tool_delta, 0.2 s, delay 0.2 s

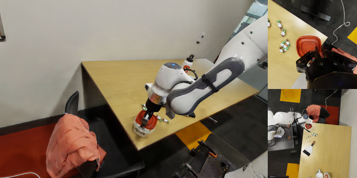R 223 548 517, 1 100 0, -44 0 -90, 22. Camera 662, 17 56 81, 96 -29 0

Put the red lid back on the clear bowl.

R499500518500500500478
